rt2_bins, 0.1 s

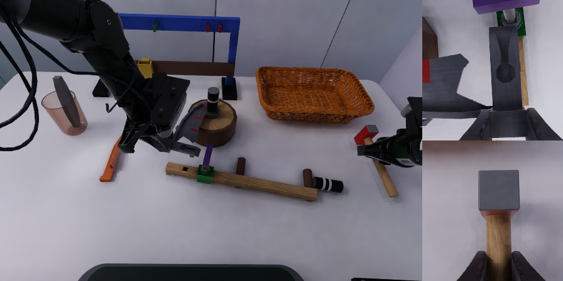R 299 -400 45, 58 0 -81, 1 -100 1, 16. L 277 62 94, -6 -33 -94, -97 24 -2, 24. Camera -19 -18 439, 65 -3 -76, 0 -100 3

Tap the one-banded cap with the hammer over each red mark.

0 128 128 126 128 128 128 255 128 128 128 128 128 128 255
